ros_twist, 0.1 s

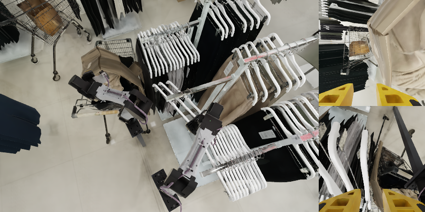R 272 -9 1258, -2 35 -94, -98 -19 -5, 22. L -78 522 1249, 23 85 -48, 5 -50 -86, 23. Camera 11 -132 2122, 17 32 -93, 88 -48 0

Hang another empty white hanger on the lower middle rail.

right_twist: {linear: {x: 0.003, y: 0.000, z: 0.002}, angular: {x: 0.03, y: -0.01, z: -0.01}}
right_gripper: {position: 0.022}
left_twist: {linear: {x: 0.000, y: 0.000, z: 0.000}, angular: {x: 0.00, y: 0.00, z: 0.00}}
left_gripper: {position: 0.024}
